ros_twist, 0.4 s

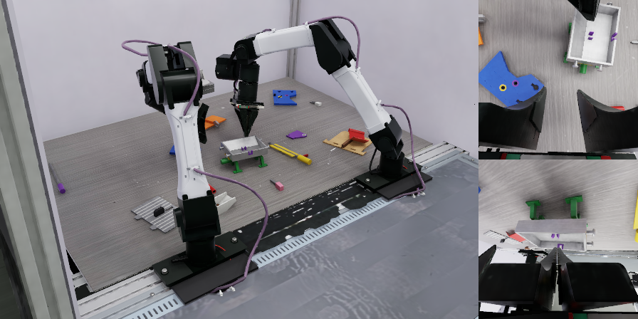R 316 -42 84, -22 27 -94, -45 -88 -15, 0. L 363 83 92, -8 -78 -62, -100 6 6, 48. Camera -726 720 745, 71 -50 -50, -58 -82 0

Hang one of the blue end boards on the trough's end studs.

right_twist: {linear: {x: 0.001, y: -0.002, z: -0.004}, angular: {x: -0.01, y: 0.00, z: 0.00}}
right_gripper: {position: 0.000}
left_twist: {linear: {x: 0.183, y: 0.007, z: 0.073}, angular: {x: 0.52, y: -0.06, z: 1.18}}
left_gripper: {position: 0.083}
